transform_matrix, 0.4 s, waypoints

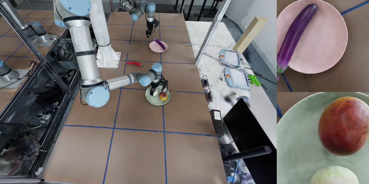R 511 -456 38, 0 0 -100, -36 -93 0, 87. L 453 255 162, -1 1 -100, -44 -90 0, 56. Camera 413 -1133 994, -4 57 -82, 100 6 0
right matrix: 0.933 -0.359 -0.003 0.511 -0.359 -0.934 -0.001 -0.456 -0.003 0.002 -1.000 0.038; gripper: 0.087
left matrix: 0.898 -0.440 -0.010 0.453 -0.440 -0.898 0.007 0.255 -0.012 -0.002 -1.000 0.162; gripper: 0.056

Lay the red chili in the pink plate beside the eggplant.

right matrix: 0.942 -0.337 -0.003 0.500 -0.337 -0.942 -0.002 -0.480 -0.003 0.003 -1.000 0.108; gripper: 0.088
left matrix: 0.925 -0.367 -0.100 0.378 -0.365 -0.930 0.040 0.103 -0.108 0.000 -0.994 0.124
